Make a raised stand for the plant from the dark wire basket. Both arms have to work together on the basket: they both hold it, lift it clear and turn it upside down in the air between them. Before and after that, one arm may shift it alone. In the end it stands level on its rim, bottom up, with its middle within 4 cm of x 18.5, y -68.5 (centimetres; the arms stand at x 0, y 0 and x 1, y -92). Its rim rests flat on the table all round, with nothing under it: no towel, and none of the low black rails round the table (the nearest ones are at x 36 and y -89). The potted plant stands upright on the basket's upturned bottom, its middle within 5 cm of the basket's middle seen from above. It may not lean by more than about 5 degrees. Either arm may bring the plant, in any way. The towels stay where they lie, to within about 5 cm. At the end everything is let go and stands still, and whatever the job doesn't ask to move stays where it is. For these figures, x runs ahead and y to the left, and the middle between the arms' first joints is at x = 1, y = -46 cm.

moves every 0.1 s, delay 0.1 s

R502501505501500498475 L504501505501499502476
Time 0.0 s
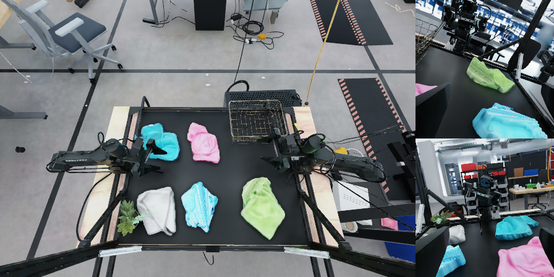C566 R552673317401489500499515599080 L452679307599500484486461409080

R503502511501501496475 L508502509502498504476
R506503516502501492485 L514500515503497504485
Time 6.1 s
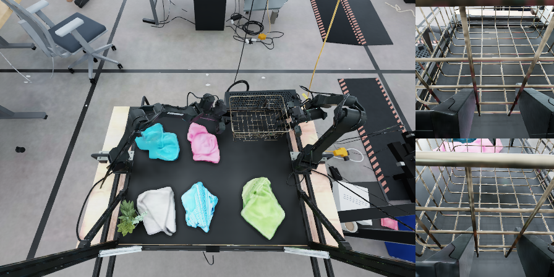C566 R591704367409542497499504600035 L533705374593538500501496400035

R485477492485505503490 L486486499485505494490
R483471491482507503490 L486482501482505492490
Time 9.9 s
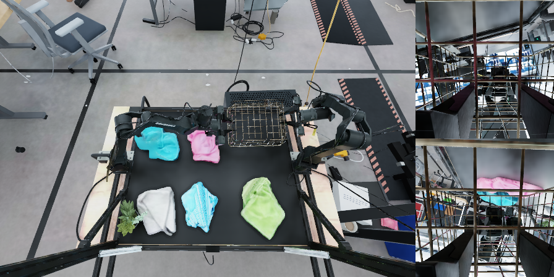C566 R586688361409540505503520402035 L532693353593536511498477597035

R500536491484503498490 L496531491483502511490
R500529493489502499490 L496527495488501508490
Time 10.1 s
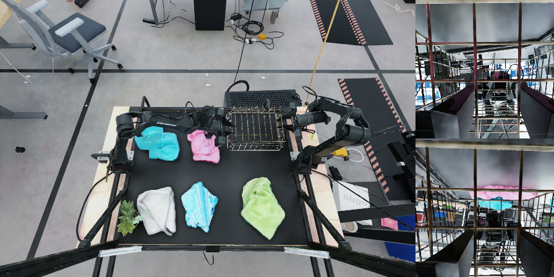C566 R586696359409542502501507400035 L531698351590543505499489599035

R501523496493501499490 L497524497492501505490
R501519499497501499490 L498523498497501503490
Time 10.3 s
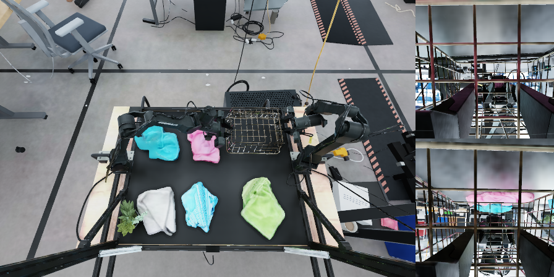C566 R586701358409542500500500400035 L531702350588547501500497600035

R501518500 L497522500
R501515500 L497521499
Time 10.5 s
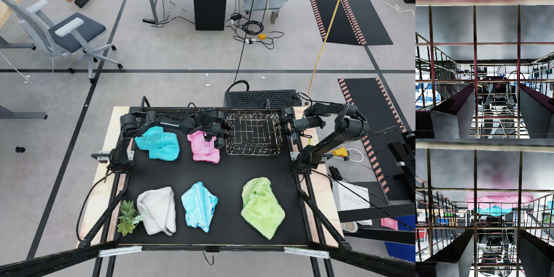C566 R586705357409542500500498400035 L531705350588548500501498600035

R501513501 L498519500
R502511501 L497517499
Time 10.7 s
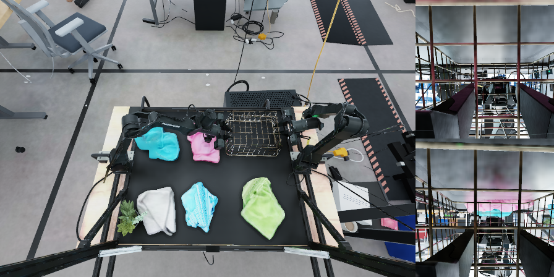C566 R586707357409542500500499400035 L530708350588548500501498600035

R502509501 L497515500
R501505501 L497510499
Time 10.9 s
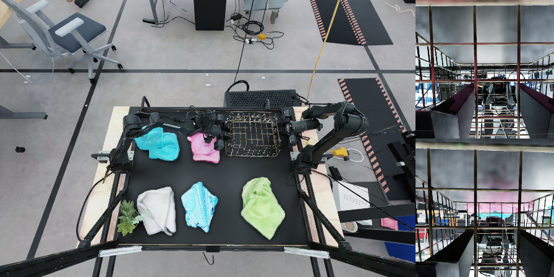C566 R586709357409542500500499400035 L530710350588548500501498600035

R501503501 L497507500
R501502500 L498506500
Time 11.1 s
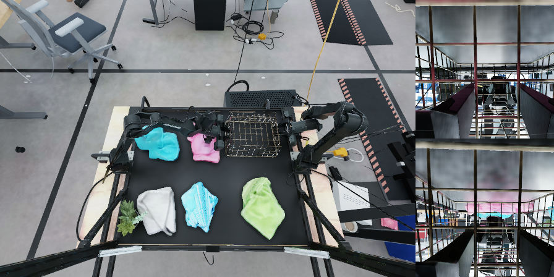C566 R586710357409542500499498400035 L530711350588548500501498600035

R502501500 L498507500
L498506501
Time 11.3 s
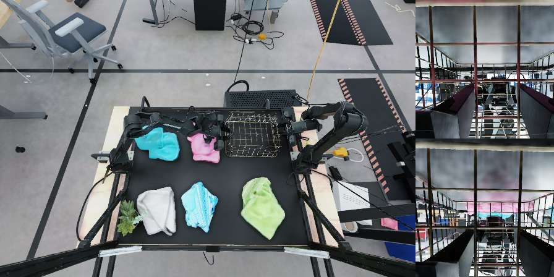C566 R586710357409542500499498400035 L530711350588548500501499600035

L498505500
R501501501 L497506500
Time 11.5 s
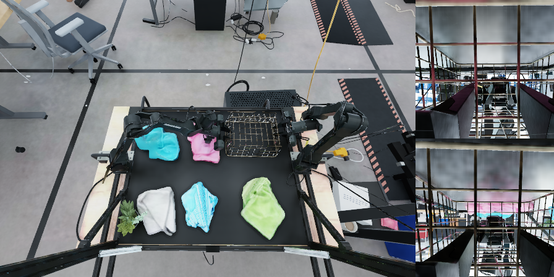C566 R586710357409542500499498400035 L530711350588548500501498600035

L497507500
R501502501 L498505500
R502501501 L498505500
R502501501 L498505500
L497506499
R501501501 L497507500
L497506499
R502501501500500499515 L498505499499500502516
R501501500499500499515 L498503499499500502516
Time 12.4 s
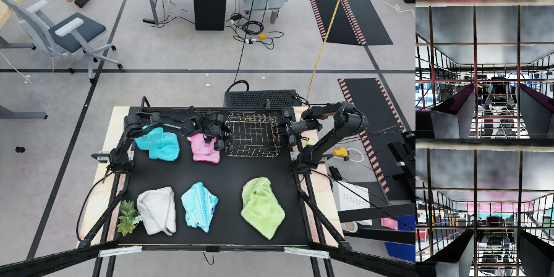C566 R586710357409542500499498400035 L530711350588548500501499600035

R501500501500500499513 L498500500500500501514
R500500499 L500496499
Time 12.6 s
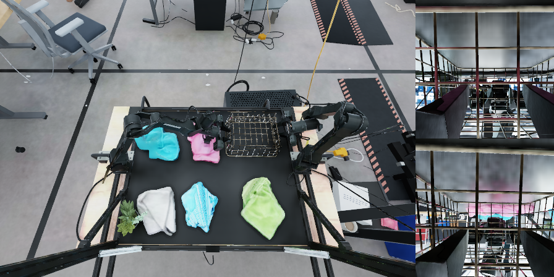C566 R586710358410543500499499400047 L530712350587550500500499600048

R505498500 L495496500
R508496500 L490497499
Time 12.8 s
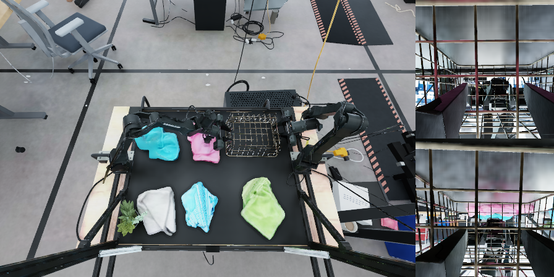C566 R587710358410543500499499400048 L529710350587549500500499600049

R512494500 L485494500
R514493499 L481494499
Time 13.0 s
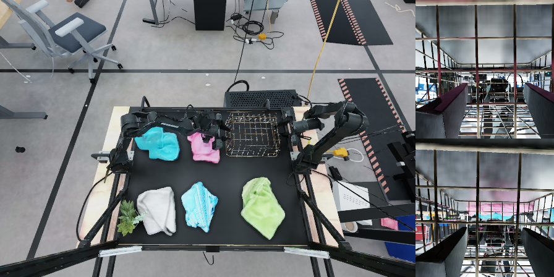C566 R589709358410543500499499400048 L527709350587549500500499600049

R516493499 L476490497506507498500
R517492499 L472487495512514495500
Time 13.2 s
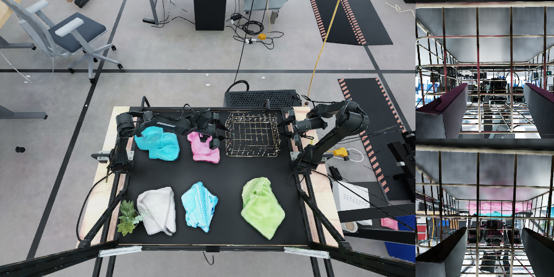C566 R592708358410543500499499400048 L523707350587549500502498600049

R516493499 L467487490519522492500
R516493499 L465487485524527490500
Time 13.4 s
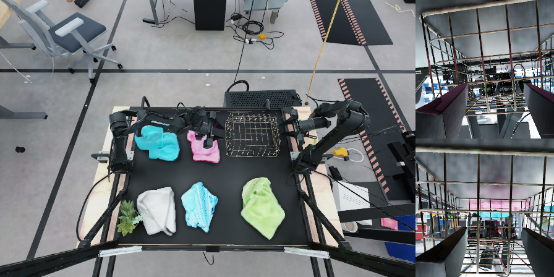C566 R595706358410543500499499400048 L518703349589545494513488598049

R513494500 L464487481527529489500
R511495500 L465487479528529488500
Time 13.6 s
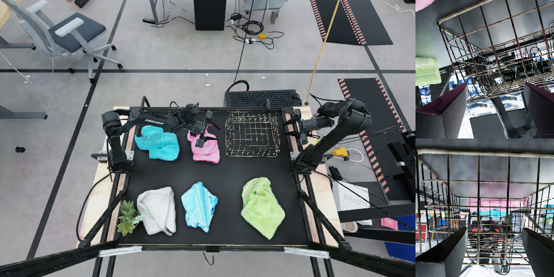C566 R598705357410543500499499400048 L511700346590539483530470591049

R505497499 L465489475527528488487
R502499499 L466490474527528487487
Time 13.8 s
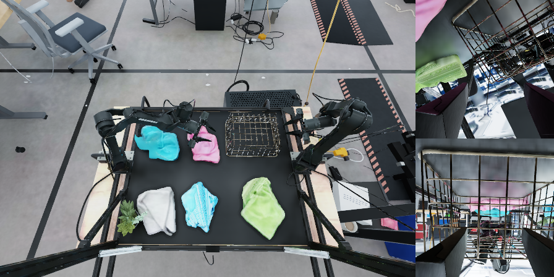C566 R600704357410543500499499400048 L504696342589535472543451575047

L466492471526527486492
L466493469526527485500
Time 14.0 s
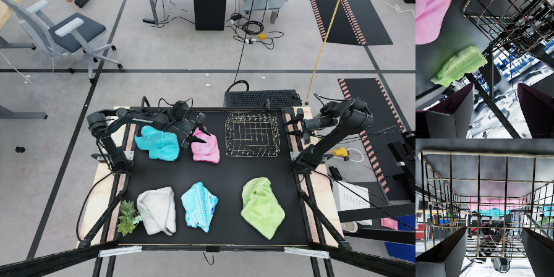C566 R600704357410543500499499400048 L497694336586533461551434556037

L465493467525527483500
L466494466525527482500
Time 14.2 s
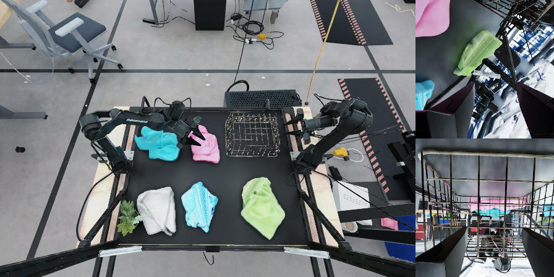C566 R600704357410543500499499400048 L491692330581531450551420533037

L466495463523526480500
L466496463522526479500
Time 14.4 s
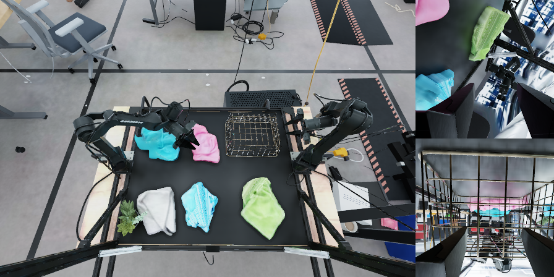C566 R600704357410543500499499400048 L484690323575530441543410510037

L466497462521526477500
L467497461521526476500
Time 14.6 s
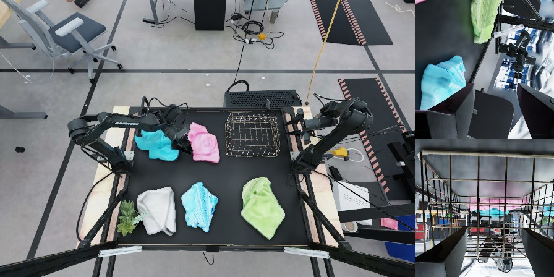C566 R600704357410543500499499400048 L478688316568528432528405489037

L467498461519525475500
L466500460517525475500
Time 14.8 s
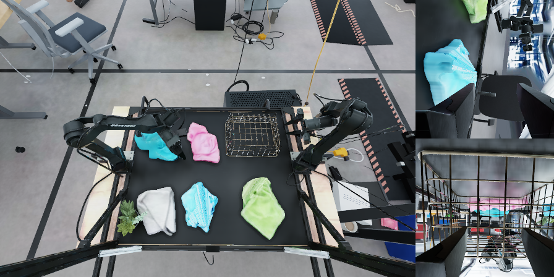C566 R600704357410543500499499400048 L471687308560527424508404472037

L467501461516526473500
L467502461515526473500
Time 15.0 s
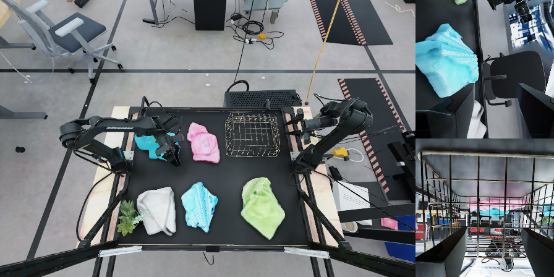C566 R600704357410543500499499400048 L465687300551526418485409461037

L468502463514527472500
L469503464513527472500
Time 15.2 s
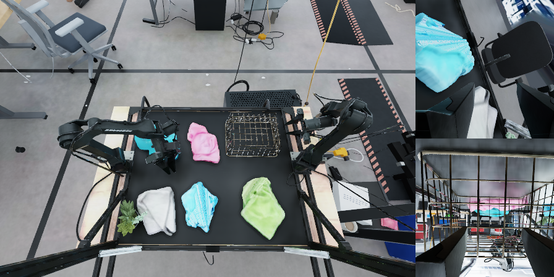C566 R600704357410543500499499400048 L459687292540527412460419457037

L470503467510528472500
L470504469509528473500
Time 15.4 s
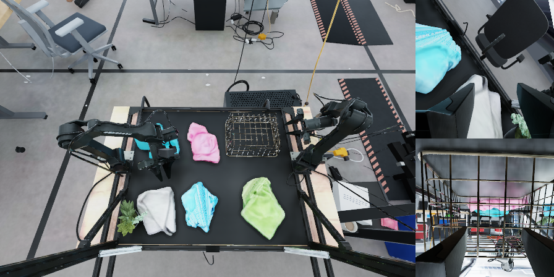C566 R600704357410543500499499400048 L453687285528527408437433461037

L471505471507528473500
L473506472506529473500
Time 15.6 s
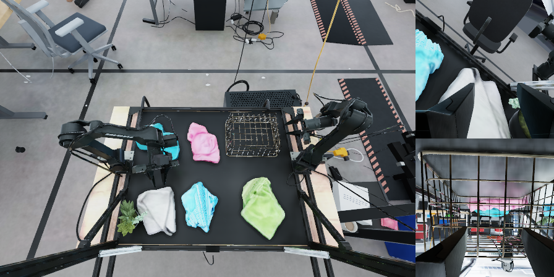C566 R600704357410543500499499400048 L446687279515529405419449472037

L475507474504530474500
L475508475503531473500
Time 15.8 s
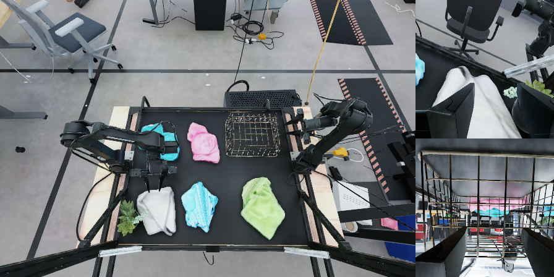C566 R600704357410543500499499400048 L441688273501531405406467488037

L477510477501531474500
L479511478500531475500
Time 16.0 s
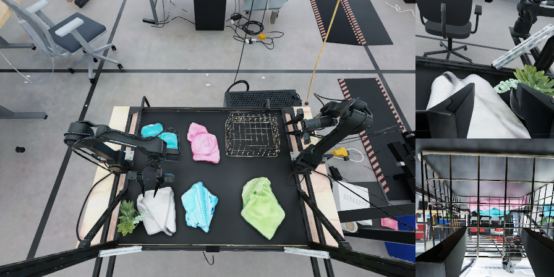C566 R600704357410543500499499400048 L436690268486533407402485509037

L482512481499530477500
L484513483499529478500
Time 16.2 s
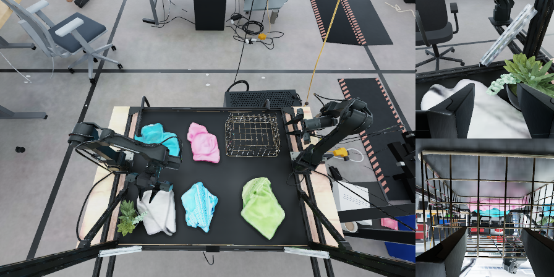C566 R600704357410543500499499400048 L432692263473537411405503530037

L487513486498526480500
L489513487499524483500
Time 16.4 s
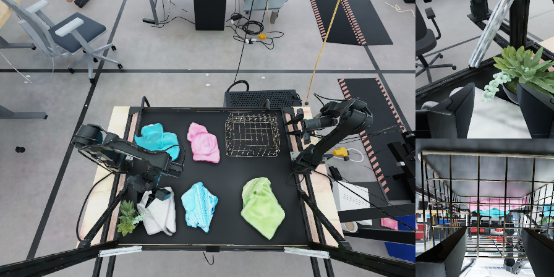C566 R600704357410543500499499400048 L429694260462541417414517548037

L493512489499520486500
L494512491499517488500
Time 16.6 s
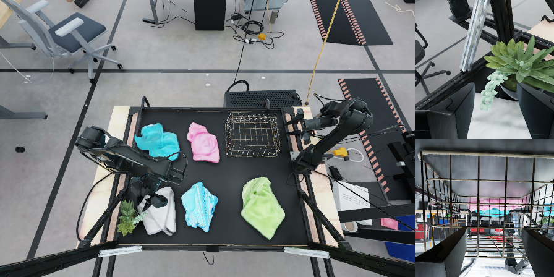C566 R600704357410543500499499400048 L427697258454545423425527561037

L496510494499513490500
L497508495500511492500
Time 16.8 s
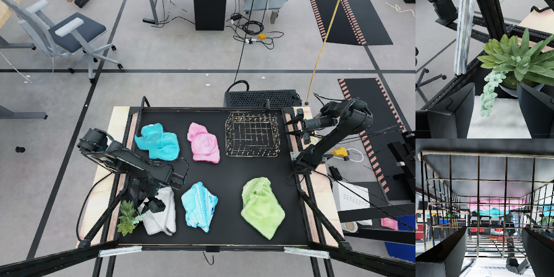C566 R600704357410543500499499400048 L425699256450548428435533568037

L498505498500506496500
L499502499
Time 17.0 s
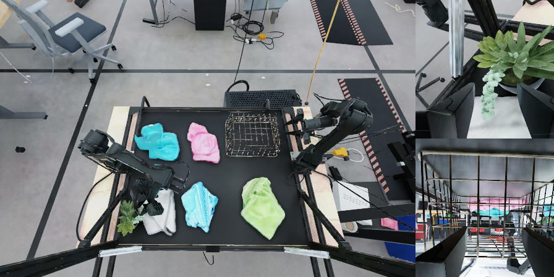C566 R600704357410543500499499400048 L425700255448551432441536572037

hold
hold
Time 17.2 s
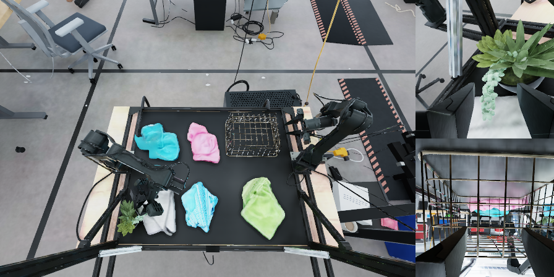C566 R600704357410543500499499400048 L425700255448551432442537573037

hold
L499504495500501500500
L500507491500502500500
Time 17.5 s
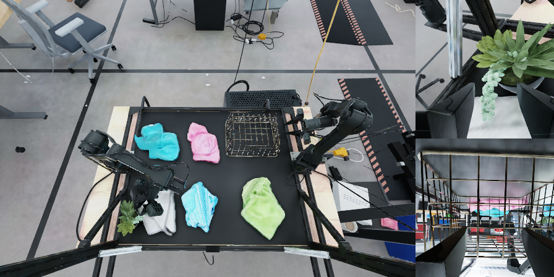C566 R600704357410543500499499400048 L425701255447551432442537573037

L499511488
L498514489500501500500
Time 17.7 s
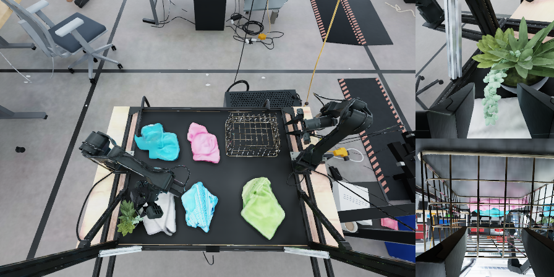C566 R600704357410543500499499400048 L425702253446551433444537574037

L497515490
L497513490
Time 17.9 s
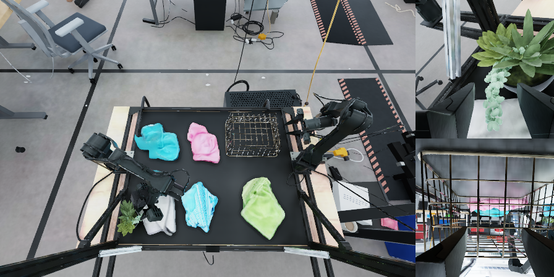C566 R600704357410543500499499400048 L424705251446551433444537574037

L497511492
L497509493
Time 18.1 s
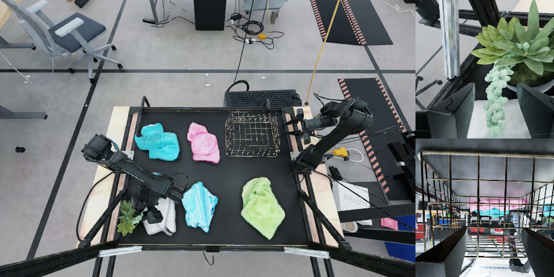C566 R600704357410543500499499400048 L424708249446552433444537574037

L499505497500500500463
L499502499500501500463
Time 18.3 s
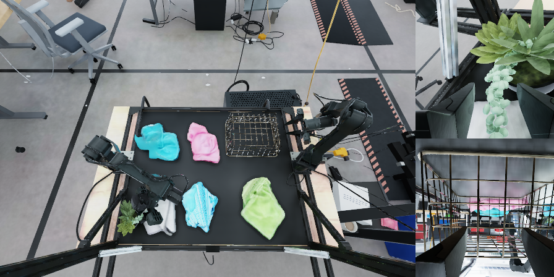C566 R600704357410543500499499400048 L423709248446552434444537574030

L500500500500500500477
L500500500500500500486
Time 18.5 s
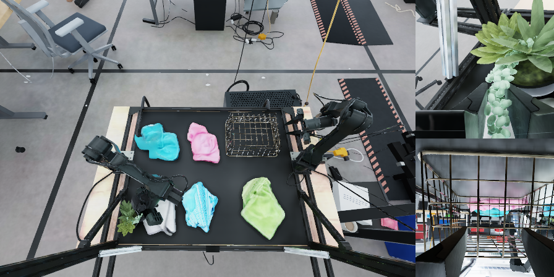C566 R600704357410543500499499400048 L423709248446551433444537574015

L500501500500500500487
L500501500500500500487
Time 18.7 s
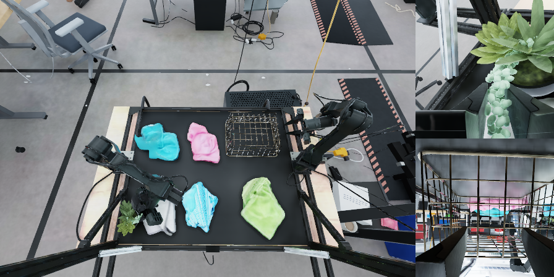C566 R600704357410543500499499400048 L423709248446551433444537574014

L500495501
L500490501
L500484500
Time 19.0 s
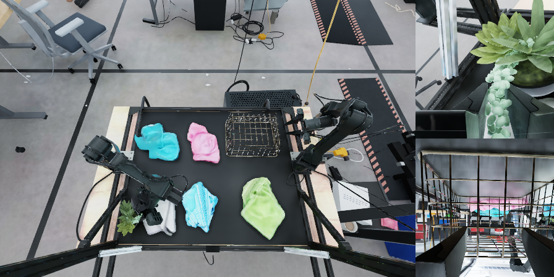C566 R600704357410543500499499400048 L423709248446552434444537574014

L500481499
L500488499
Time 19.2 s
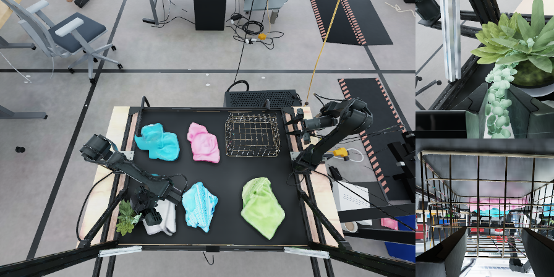C566 R600704357410543500499499400048 L423706248446552434444537575014

L500495499
L500498499
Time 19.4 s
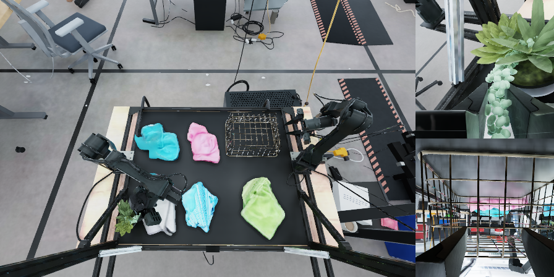C566 R600704357410543500499499400048 L423704248446552434444537575014

L500498499
L500498499
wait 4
L507496504500497500490
L513493509500493500490
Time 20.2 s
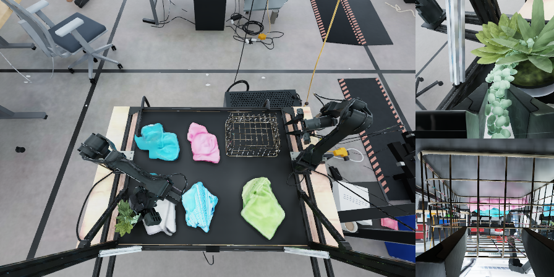C566 R600704357410543500499499400048 L424703248446552433444537574014

L519490513500489500490
L522488515500487500490
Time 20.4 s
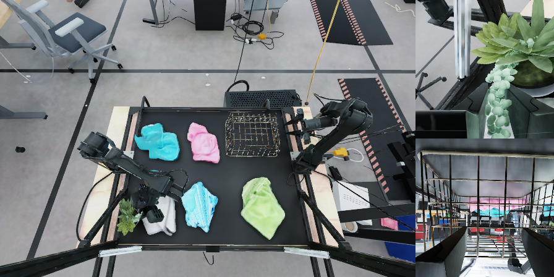C566 R600704357410543500499499400048 L427702250450552430440538571014

L527486519500484501490
L532484521499481500490
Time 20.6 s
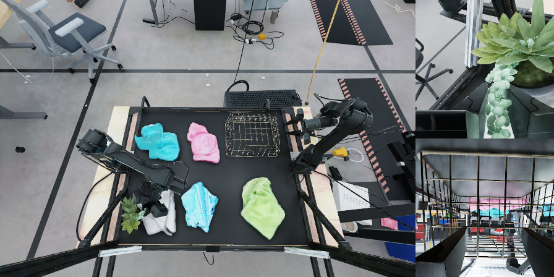C566 R600704357410543500499499400048 L432699253457552426433537564014

L538481525499478499490
L541479528499476500490
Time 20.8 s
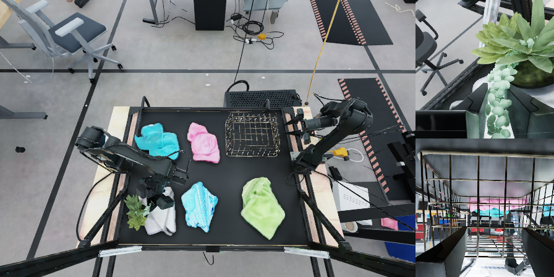C566 R600704357410543500499499400048 L439696258468551420425538554014

L545478533499474500490
L548477536500472499490
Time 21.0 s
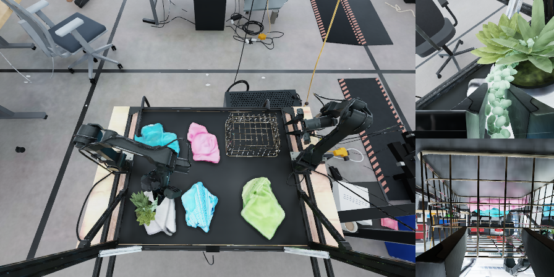C566 R600704357410543500499499400048 L447692264483551416417538540014

L550476540500471499490
L550476540499472499490
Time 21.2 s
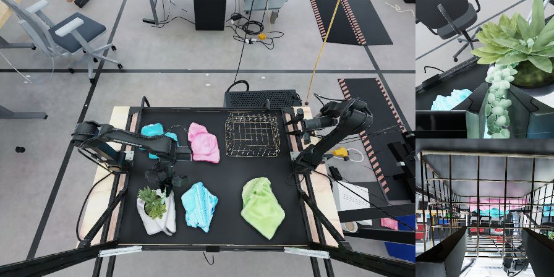C566 R600704357410543500499499400048 L457687271500551414410538523014

L549477542499473499490
L549477543500474499490
